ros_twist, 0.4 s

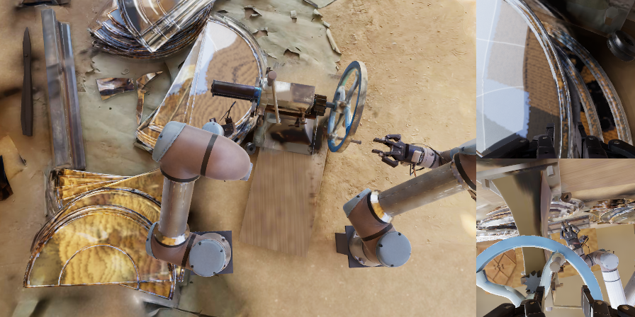R 389 -365 312, 29 96 -3, -94 30 14, 44. L 511 271 134, 25 -4 -97, -94 -23 -23, 27. Camera 105 221 1608, 19 -3 -98, -4 -100 2

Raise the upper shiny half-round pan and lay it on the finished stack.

right_twist: {linear: {x: -0.002, y: 0.000, z: -0.008}, angular: {x: 0.02, y: -0.02, z: 0.02}}
right_gripper: {position: 0.044}
left_twist: {linear: {x: 0.001, y: -0.002, z: -0.010}, angular: {x: -0.02, y: 0.01, z: 0.01}}
left_gripper: {position: 0.027}
